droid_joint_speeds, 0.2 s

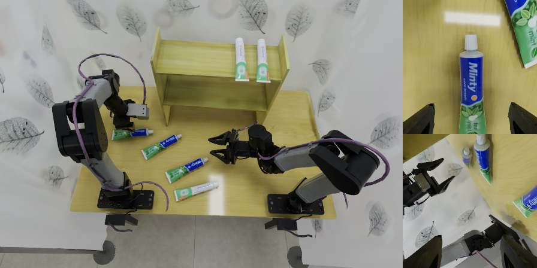R joints 45 86 17 48 -32 108, 184 -1 132, 19 93 -31, -54 -16 -83, 49. L joints 9 98 66 -60 13 95, 293 318 98, 0 -23 -97, -100 -8 1, 62. Camera -177 41 924, 46 0 -89, 3 -100 1

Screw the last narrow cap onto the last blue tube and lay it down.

[0.00, 0.00, 0.00, 0.00, 0.00, 0.00, 0.44, 0.00, 0.00, -0.01, 0.02, 0.00, 0.00, 0.30]
